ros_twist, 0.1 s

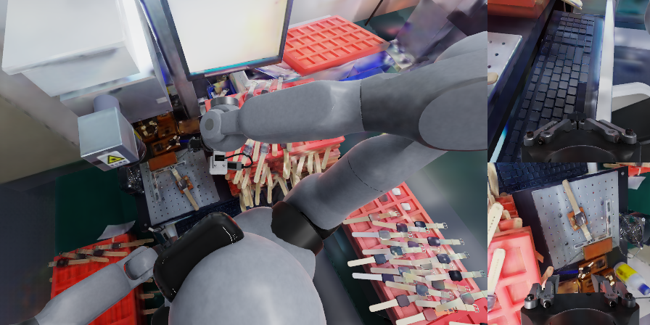R 366 -131 531, 46 11 -88, 47 81 35, 51. L 201 46 186, -8 -61 -79, -99 14 0, 0. Camera 25 -31 1166, 31 -25 -92, -65 -76 -1

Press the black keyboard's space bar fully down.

right_twist: {linear: {x: 0.000, y: 0.000, z: 0.000}, angular: {x: 0.00, y: 0.00, z: 0.00}}
right_gripper: {position: 0.051}
left_twist: {linear: {x: 0.001, y: -0.009, z: -0.038}, angular: {x: 0.00, y: 0.00, z: 0.00}}
left_gripper: {position: 0.000}
